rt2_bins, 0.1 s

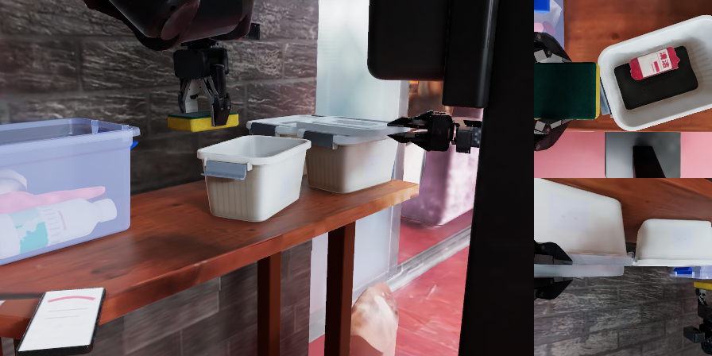R 175 -267 144, 90 44 1, -1 0 100, 14. L 277 204 197, 0 -6 -100, -100 1 0, 66. Camera -431 809 317, 66 -71 -23, -73 -68 1

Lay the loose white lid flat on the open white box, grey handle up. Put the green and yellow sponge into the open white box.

0 128 128 128 128 128 128 255 130 117 128 129 128 132 135
